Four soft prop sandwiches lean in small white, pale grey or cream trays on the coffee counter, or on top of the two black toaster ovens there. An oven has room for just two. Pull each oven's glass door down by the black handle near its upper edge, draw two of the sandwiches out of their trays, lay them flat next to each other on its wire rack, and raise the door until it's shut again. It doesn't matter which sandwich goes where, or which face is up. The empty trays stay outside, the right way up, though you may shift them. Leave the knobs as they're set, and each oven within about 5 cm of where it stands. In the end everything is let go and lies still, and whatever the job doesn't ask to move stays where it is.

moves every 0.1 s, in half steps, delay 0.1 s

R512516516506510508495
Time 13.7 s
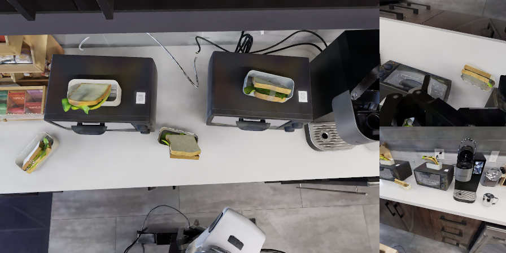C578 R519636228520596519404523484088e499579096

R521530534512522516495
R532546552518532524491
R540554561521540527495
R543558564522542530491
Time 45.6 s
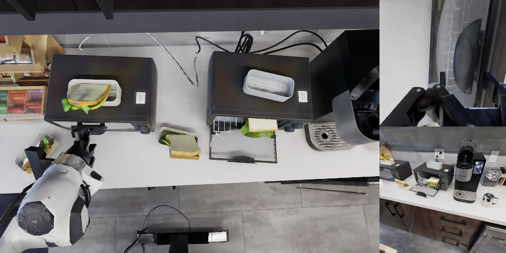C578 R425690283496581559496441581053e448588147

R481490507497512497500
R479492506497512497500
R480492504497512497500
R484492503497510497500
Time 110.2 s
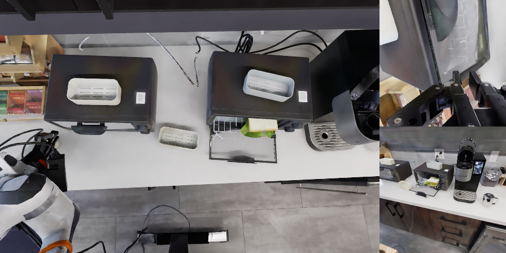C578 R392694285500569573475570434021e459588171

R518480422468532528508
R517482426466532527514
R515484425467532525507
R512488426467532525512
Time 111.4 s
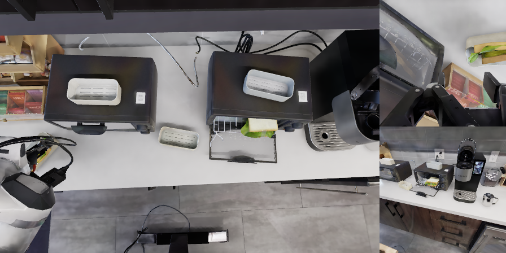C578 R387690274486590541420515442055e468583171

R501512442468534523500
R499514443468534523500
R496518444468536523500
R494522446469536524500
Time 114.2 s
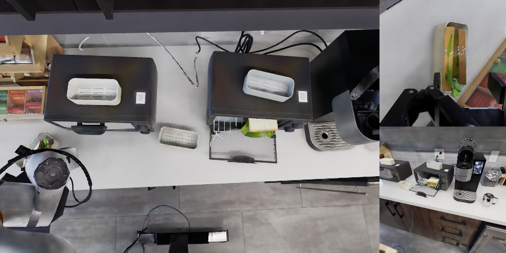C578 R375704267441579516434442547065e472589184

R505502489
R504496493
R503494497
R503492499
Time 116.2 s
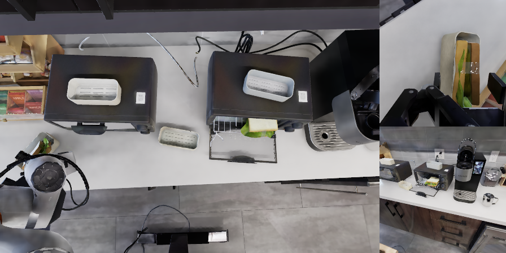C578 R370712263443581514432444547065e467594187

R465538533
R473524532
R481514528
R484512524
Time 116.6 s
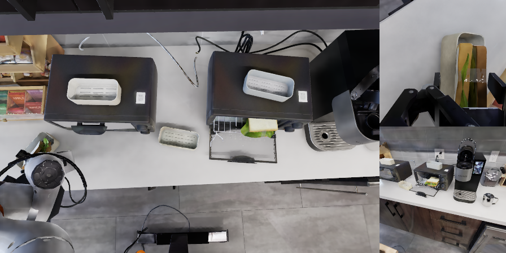C578 R367717265442581514433444548065e464599189

R485512521
R486512519
R488514517502500501460
R488514519502500501460
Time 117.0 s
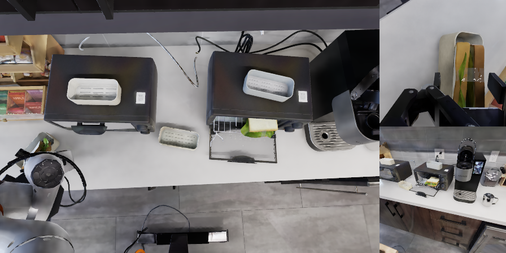C578 R366717266442580514433443548064e464599190

R490514518503500499460
R492512512503502499460
R496506507500502500460
R498504499498502499469
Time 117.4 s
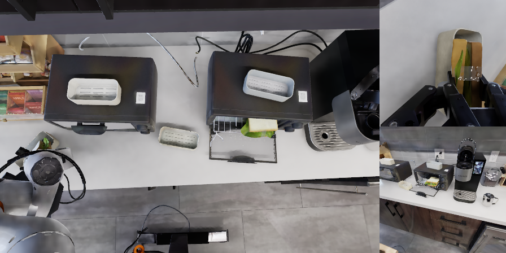C578 R365718268442580515433442547032e463601191

R506484494498502499471
R512464489498500499471
R522430484498500499471
R531398476
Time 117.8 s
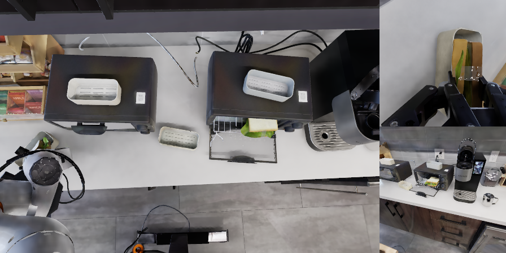C578 R364718268442580516433443547030e463602191

R538374466
R546364454
R545398451494496498490
R540436454494496498490
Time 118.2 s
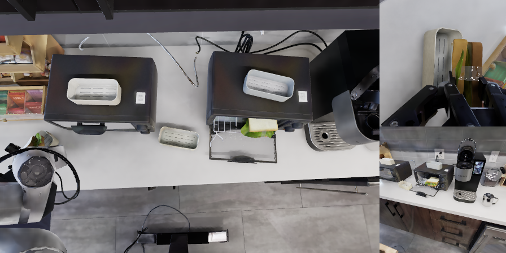C578 R365706270442579518434441547030e465595186

R534470458493496496490
R528490463493498496490
R523494467492498498490
R520490471494496498490
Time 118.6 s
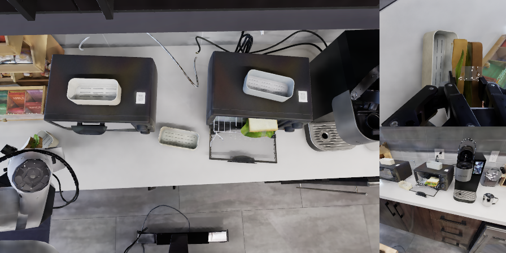C578 R368699268442579518434441547030e468590182

R516486476
R512484483
R507488490
R503494497
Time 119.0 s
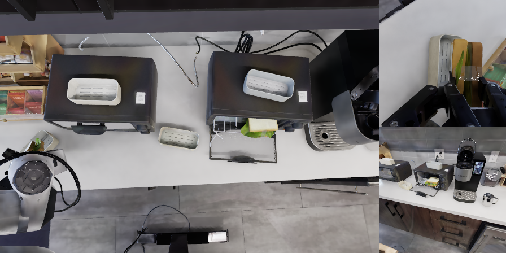C578 R370698264443580515433443547030e469588180

hold
R499504504
R498506506
R496504505
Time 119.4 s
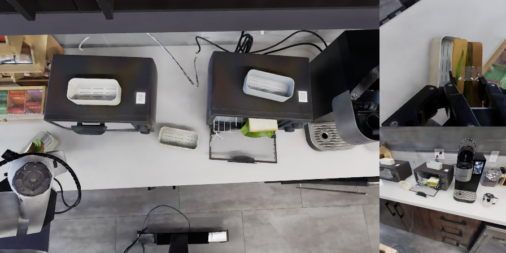C578 R370697263443581515432443547030e470587179

R496504505
R494504505
R494502505
R492502504
R492502504
R519504500503502503490
R545502495505504504490
R574502492509504505490
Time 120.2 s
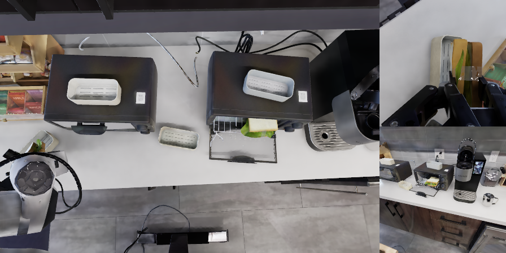C578 R371698263442580515434443549030e470586179

R597502486512504502490
R609496479514504502490
R615490473516504501490
R614488471517502499490
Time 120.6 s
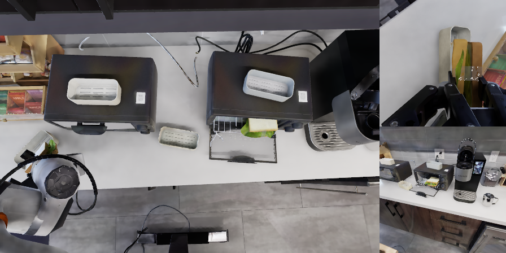C578 R382700263439577518439439550030e475584179

R616490469518502497490
R616490469516502497490
R615492469516504497490
R615492469513502498490
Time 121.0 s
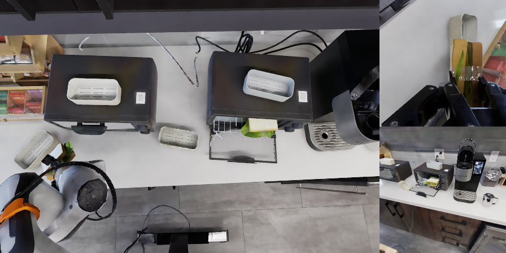C578 R396700261437574524442435549030e482580175

R613492466513502500490
R611492467513502500490
R613490468515502500490
R614490471514504502490
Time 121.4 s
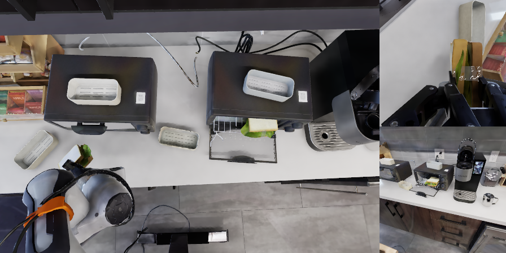C578 R410700259437572530445432548030e486576170

R611490472512504502490
R613492472512506502490
R615492475512506502490
R611492474514506502490
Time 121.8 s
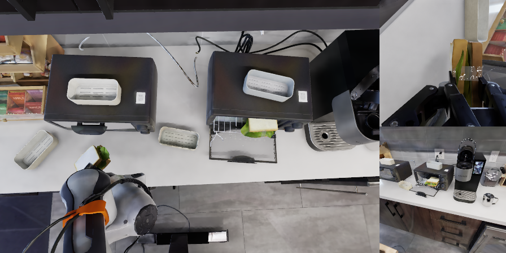C578 R425701258437569535448429548030e490573164

R612492476514508502490
R612492478514510502490
R609492479512510502490
R608494481512510502490
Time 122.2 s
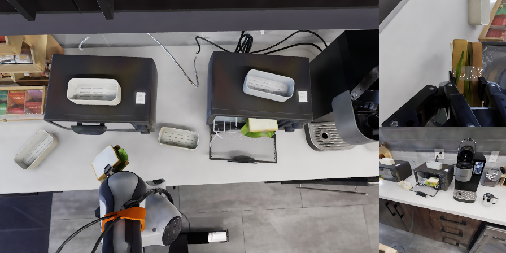C578 R440701257437566542453425547030e493572160

R608494481512512502490
R606494483512512502490
R607496485512514502490
R607496487512514502490
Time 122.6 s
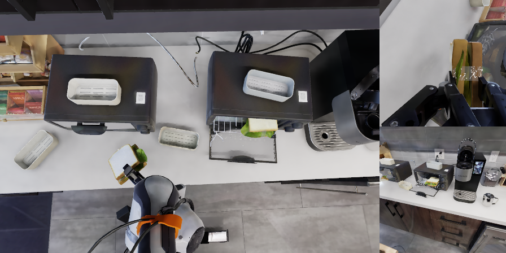C578 R455701258439562549458422547030e497570157

R605496487512516502490
R604496488512516502490
R604498490512518502490
R601498492512518502490
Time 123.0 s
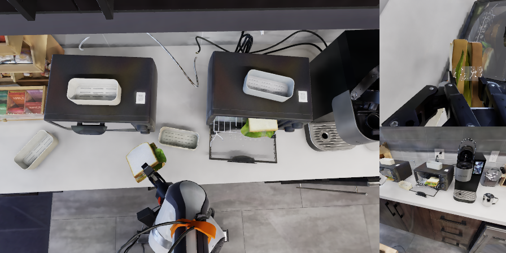C578 R468701259442559556464419547030e499570155

R600498494512518502490
R602500496512520502490
R599500497510520501490
R599504499510522501490
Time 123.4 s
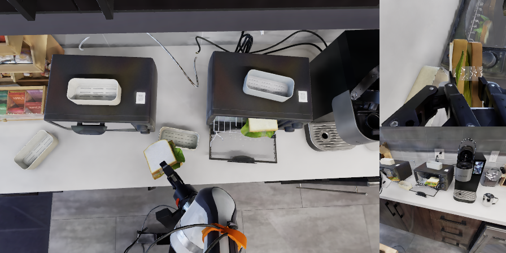C578 R483701260447554565471416546030e502570155

R598508501510522501490
R596512503508522500490
R597516505508522502490
R598518508508522502490
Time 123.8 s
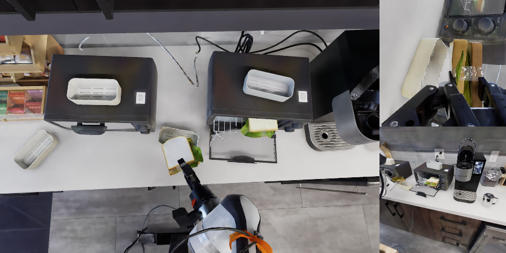C578 R497700263454549574479413545030e505570156

R597518511508522502490
R598518516506524500490
R599520518506524500490
R597520520506524500490
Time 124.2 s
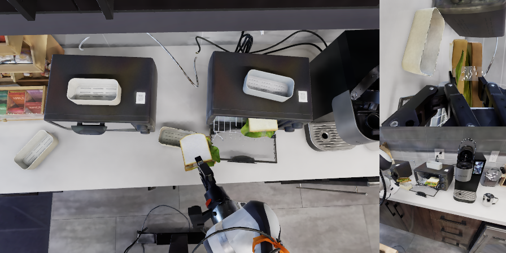C578 R513700266464544582489410543030e508571159

R595520519506522502490
R589522515504522501490
R580522512503518499490
R566522510503516499490
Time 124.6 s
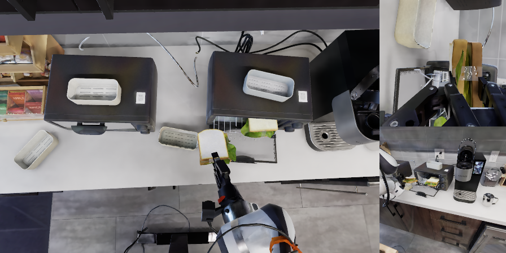C578 R526700269473539588497408540030e511573163

R548520507501510498490
R539518504501508498490
R535518502501508498490
R532516499501506498490
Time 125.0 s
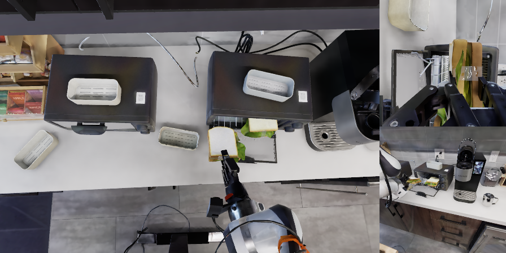C578 R534701271479537590500408538030e512574166

R528516498499506497490
R526516498499506497490
R526514498499506497490
R526514498
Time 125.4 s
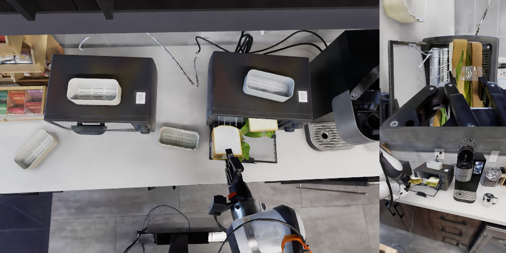C578 R537701272481536591502407537030e513575167

R522516496
R516516495
R509516492
R505516491
